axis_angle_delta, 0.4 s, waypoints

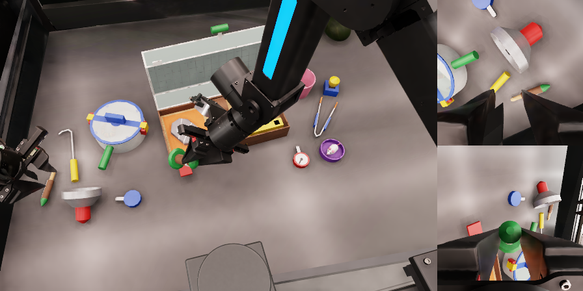R 316 25 141, -2 69 -72, 6 72 69, 22. L 358 312 124, 16 -22 -96, -63 73 -27, 31. Camera 32 38 713, 47 -11 -88, -24 -97 0

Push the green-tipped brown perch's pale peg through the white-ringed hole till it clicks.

right position: 0.0 0.0 0.0; rotation: -0.02 -1.00 0.00 0.1; gripper: 0.0
left position: 0.7 5.3 -6.3; rotation: 0.84 -0.50 -0.20 10.3; gripper: 3.2
